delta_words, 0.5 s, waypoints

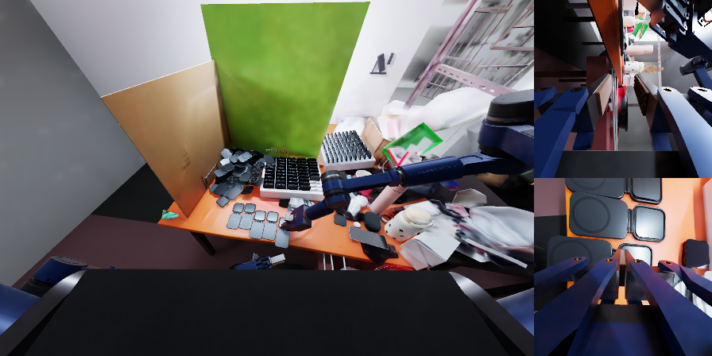R 79 661 313, -39 90 20, 21 -13 97, 0. L 55 677 175, 95 0 30, 0 -100 0, 30. Base. Camera 682, 0 73 68, 100 0 0

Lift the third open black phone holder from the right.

R left 2 near 15 L right 0 tipaway 0 open 1 B500500500
